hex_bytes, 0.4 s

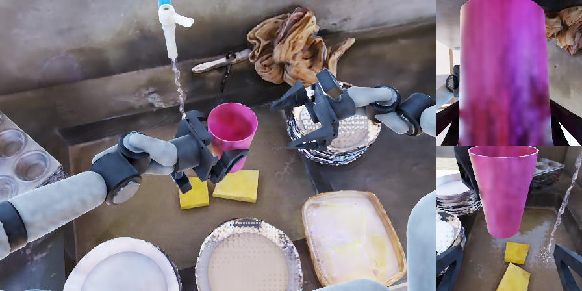R 129 629 413, -94 21 -27, -27 0 96, 89. L 24 616 376, 78 36 51, -55 2 83, 78. Camera 906, 0 86 50, 100 0 0

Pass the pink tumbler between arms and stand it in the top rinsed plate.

80080080080080080002A8087F68067FF7F380833C
